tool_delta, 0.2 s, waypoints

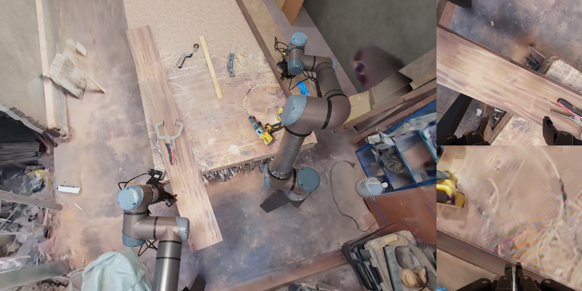R 384 1251 889, 0 100 1, -68 -1 73, 7. L -216 1103 194, 23 94 25, -72 0 70, 67. Camera 1397, 0 94 35, 100 0 0

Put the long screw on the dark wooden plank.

R423477508500500500494 L500500500500500500499
